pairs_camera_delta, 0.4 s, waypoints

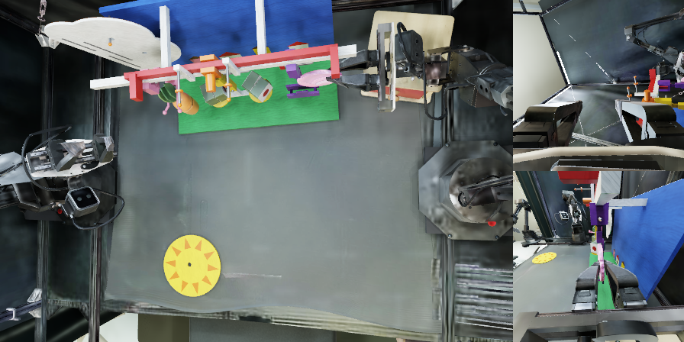R 139 -176 675, -98 2 22, -1 -100 3, 6. L -270 -45 617, 74 -11 -66, 64 -20 74, 40. Camera 875, -23 -5 -97

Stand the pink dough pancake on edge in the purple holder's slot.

R: position x=-3 y=-5 z=+4 rotation rx=-0.1 ry=+0.2 rz=+0.0 grip=-6 | L: position x=+0 y=+0 z=+0 rotation rx=+0.0 ry=-0.1 rz=+0.0
